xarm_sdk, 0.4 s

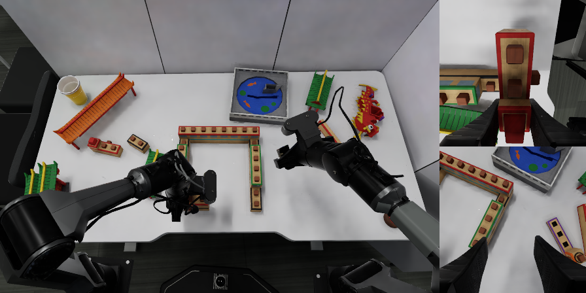R 299 -166 203, 48 23 -85, 42 -91 0, 51. L 196 120 101, -2 13 -99, -100 -1 1, 31. Camera 2 -5 852, 42 2 -91, 1 -100 -2
right.set_servo_cartesian([298.8, -166.4, 203.0, -179.9, -32.2, 24.9])
right.set_gripper_position(437)
left.set_servo_cartesian([195.6, 120.1, 101.5, 179.2, 7.3, -89.3])
left.set_gripper_position(264)

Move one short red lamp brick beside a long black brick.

right.set_servo_cartesian([298.5, -166.2, 202.8, -179.8, -32.2, 24.8])
right.set_gripper_position(440)
left.set_servo_cartesian([200.8, 125.7, 87.9, 180.2, 7.4, -89.5])
left.set_gripper_position(0)
